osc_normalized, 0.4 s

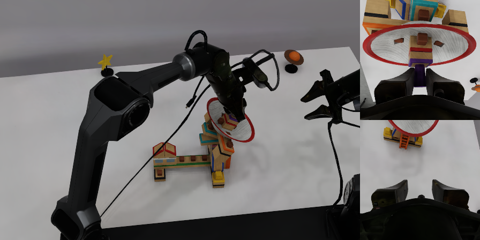R 297 -274 199, 26 59 -77, 95 -2 30, 43. L 290 -83 220, 15 -38 -91, 98 17 9, 17. Camera -489 151 1047, 68 -7 -73, -11 -99 0

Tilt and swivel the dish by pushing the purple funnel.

[0.000, 0.000, 0.000, 0.000, 0.000, 0.000, 0.13, 0.002, -0.058, -0.032, 0.171, 0.004, 0.006, 1.00]
